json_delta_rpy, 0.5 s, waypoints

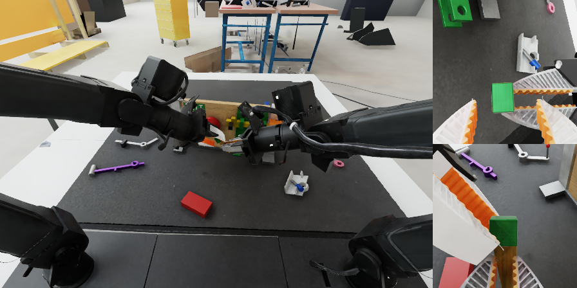R 247 -24 170, 36 80 -48, 89 -45 -10, 12. L 247 7 186, 30 -73 -61, -31 -68 66, 36. Camera -123 -2 487, 76 2 -65, 2 -100 0

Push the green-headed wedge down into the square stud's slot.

{"right": {"position": {"x": 0.0, "y": 0.0, "z": -0.1}, "grip": 0.00}, "left": {"position": {"x": 6.6, "y": -1.4, "z": 2.2}, "rotation": {"roll": -0.6, "pitch": -1.1, "yaw": 1.9}}}
